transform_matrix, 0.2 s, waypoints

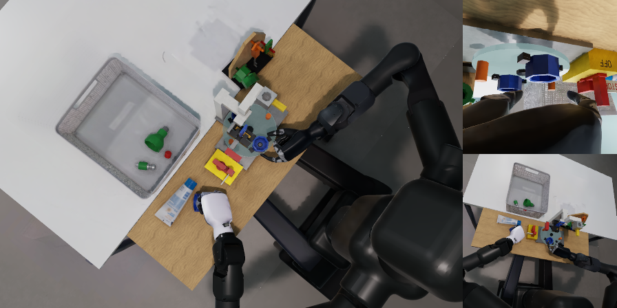R 367 -55 89, 73 25 -63, -32 95 1, 55, tips -31 88 162, -35 159 176, -32 94 110, -52 98 108, -68 101 103. L 399 183 14, 32 21 -92, 57 -82 1, 25, tips -6 111 159, -5 161 167, 9 105 109, 27 109 111, 48 115 108. Camera 356 140 1351, 6 -8 -99, -81 -59 0
right matrix: -0.601 -0.317 0.734 0.367 -0.192 0.948 0.253 -0.055 -0.776 0.011 -0.631 0.089; gripper: 0.055; thumb: -0.031 0.088 0.162; index: -0.035 0.159 0.176; middle: -0.032 0.094 0.110; ring: -0.052 0.098 0.108; little: -0.068 0.101 0.103
left matrix: 0.760 0.566 0.321 0.399 0.524 -0.825 0.212 0.183 0.385 0.007 -0.923 0.014; gripper: 0.025; thumb: -0.006 0.111 0.159; index: -0.005 0.161 0.167; middle: 0.009 0.105 0.109; ring: 0.027 0.109 0.111; little: 0.048 0.115 0.108

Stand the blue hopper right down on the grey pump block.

right matrix: -0.596 -0.325 0.734 0.368 -0.200 0.946 0.256 -0.056 -0.778 0.006 -0.629 0.088; gripper: 0.061; thumb: -0.031 0.089 0.162
left matrix: 0.759 0.567 0.319 0.399 0.525 -0.823 0.215 0.184 0.385 0.004 -0.923 0.028; gripper: 0.000
